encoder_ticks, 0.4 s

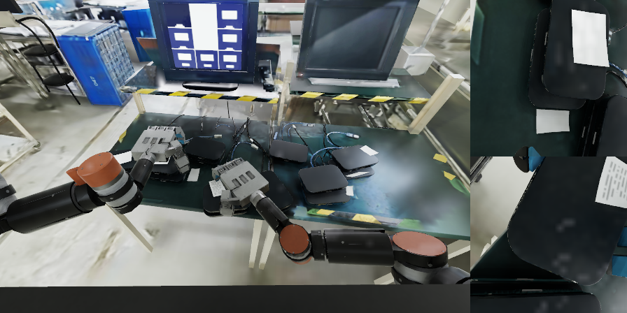R joints 140 -102 -10 60 -43 -50 -75, 500 28 60, 0 0 -100, -100 2 0, 90, tips -100 -44 147, -139 -167 143, -100 -169 142, -67 -177 139. L joints -144 -77 -17 94 25 -73 103, 627 213 120, -1 0 -100, 87 49 -1, 122, tips -104 42 146, -145 187 137, -114 201 137, -83 215 136. Torso joints 515. Base. Head 0 47. Camera 129 -1 679, 68 1 -73, 0 -100 -1
3644,893,1934,2736,1557,1481,1199,90,-100,-44,147,-139,-167,143,-100,-169,142,-67,-177,139,404,1171,1855,3114,2333,1221,3219,122,-104,42,146,-145,187,137,-114,201,137,-83,215,136,515,0,0,2048,2048,2582

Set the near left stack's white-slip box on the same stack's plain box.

3649,894,1919,2728,1556,1479,1215,87,-99,-44,147,-138,-167,143,-100,-169,142,-67,-177,139,404,1171,1855,3114,2333,1221,3219,125,-103,42,146,-145,187,137,-114,201,137,-83,214,136,515,0,0,2048,2048,2582
